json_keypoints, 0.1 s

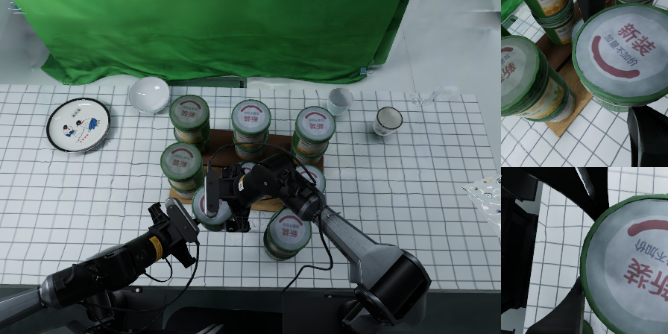R 221 24 181, -5 44 -90, 99 13 1, 90. L 175 90 188, 52 -44 -74, -78 -60 -19, 0. Camera 12 -29 938, 38 0 -93, 4 -100 2
{"right": {"points": [226.7, -28.7, 288.6, 166.2, 16.5, 180.3, 275.6, 30.9, 181.4]}, "left": {"points": [112.8, 142.7, 276.6, 167.2, 84.4, 186.4, 182.8, 96.4, 190.2]}}

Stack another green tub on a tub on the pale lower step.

{"right": {"points": [228.8, -58.5, 321.2, 196.3, -0.1, 215.5, 266.3, -2.1, 216.1]}, "left": {"points": [146.2, 118.6, 302.4, 197.8, 50.6, 217.5, 214.5, 60.8, 221.8]}}
